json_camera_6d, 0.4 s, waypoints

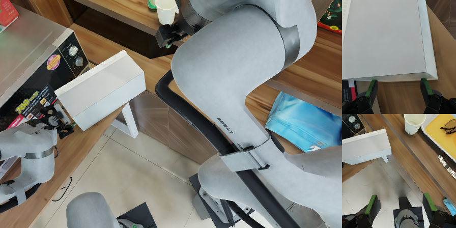R 29 -179 561, -17 -2 98, 91 -39 15, 74. L -440 9 1054, 29 -30 91, 57 82 9, 73. Camera 1037, 0 -43 -90
{"right": {"position": [0.029, -0.179, 0.561], "rotation": [-0.385, -0.919, -0.085, 0.906, -0.394, 0.152], "gripper": 0.074}, "left": {"position": [-0.440, 0.009, 1.054], "rotation": [0.773, -0.488, -0.405, 0.566, 0.819, 0.092], "gripper": 0.073}}

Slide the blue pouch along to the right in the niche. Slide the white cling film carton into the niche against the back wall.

{"right": {"position": [0.025, -0.178, 0.566], "rotation": [-0.400, -0.916, -0.039, 0.899, -0.400, 0.180], "gripper": 0.075}, "left": {"position": [-0.418, -0.018, 1.064], "rotation": [0.776, -0.443, -0.448, 0.538, 0.837, 0.105], "gripper": 0.072}}
